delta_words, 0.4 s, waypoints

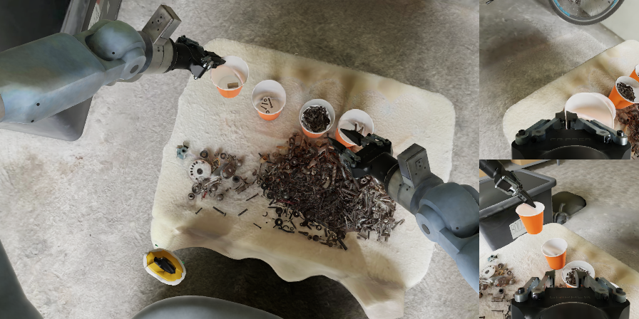R 191 1109 358, -48 61 63, 82 7 56, 30. L -36 1138 530, 58 76 28, 58 -14 -81, 4. Camera 1302, 0 96 27, 100 0 0

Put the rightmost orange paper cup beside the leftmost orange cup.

R right 9 down 15 near 27 tipaway 3 ccw 7 open 1 L left 7 down 53 away 5 tipleft 1 close 4
